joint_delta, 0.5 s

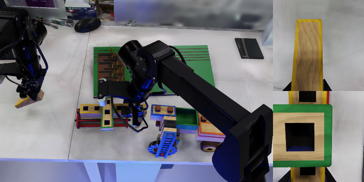R joints 39 128 120 -71 -14 -56, 343 32 93, -5 29 -95, 99 11 -1, 31. L joints 0 122 111 -87 -3 -96, 380 310 83, -19 5 -98, 98 10 -18, 31. Camera -10 8 700, 57 0 -82, 7 -100 5

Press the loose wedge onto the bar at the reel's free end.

R500498495507500500469 L611392315523870681469
